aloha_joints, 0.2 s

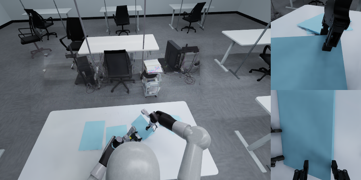R joints 106 24 -127 -75 125 52 -13, 525 -129 94, 19 9 -98, 55 -83 3, 47. L joints -16 13 29 -84 -1 30 -34, 483 -25 13, 48 -70 -54, -82 -57 0, 69. Camera -45 -22 1183, 70 2 -71, 1 -100 -2
[-0.281, 0.235, 0.501, -1.474, -0.022, 0.522, -0.593, 1.00, 1.844, 0.422, -2.220, -1.305, 2.175, 0.911, -0.228, 0.67]

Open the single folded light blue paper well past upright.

[-0.282, 0.233, 0.505, -1.474, -0.020, 0.527, -0.592, 1.00, 1.893, 0.465, -2.211, -1.454, 2.232, 0.823, -0.363, 0.64]
